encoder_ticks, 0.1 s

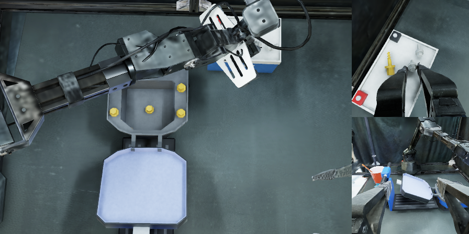R joints -1 -56 68 1 -15 -1, -1 -170 308, 1 100 4, 100 -1 1, 69. L joints 28 37 -20 1 27 -2, 303 -123 101, 32 -63 -71, -89 -46 0, 13. Camera 9 18 883, 19 1 -98, 2 -100 -1
2035,1411,2822,2060,1874,2038,69,2361,2473,1824,2062,2354,2025,13

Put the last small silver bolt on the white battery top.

2035,1411,2822,2060,1874,2038,69,2361,2475,1832,2054,2348,2034,0
